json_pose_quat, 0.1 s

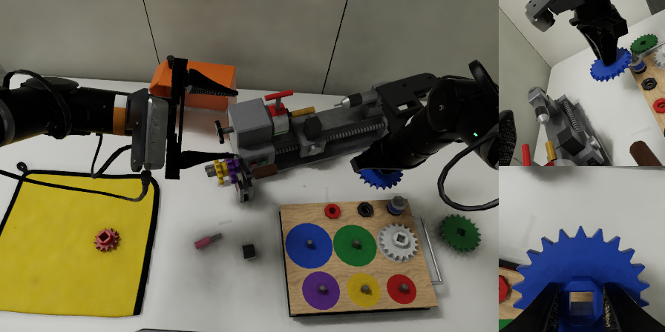R 355 -260 153, 25 9 -96, 39 -92 1, 24. L 326 -2 277, 12 -96 -24, -88 1 -48, 82. Camera 6 -54 708, 51 3 -86, 6 -100 0
{"right": {"position": [0.355, -0.260, 0.153], "rotation": [0.021, -0.971, -0.196, -0.134], "gripper": 0.024}, "left": {"position": [0.326, -0.002, 0.277], "rotation": [0.275, 0.438, -0.655, 0.551], "gripper": 0.082}}

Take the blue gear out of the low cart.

{"right": {"position": [0.400, -0.287, 0.122], "rotation": [0.025, -0.978, -0.160, -0.131], "gripper": 0.000}, "left": {"rotation": [0.275, 0.439, -0.654, 0.551]}}
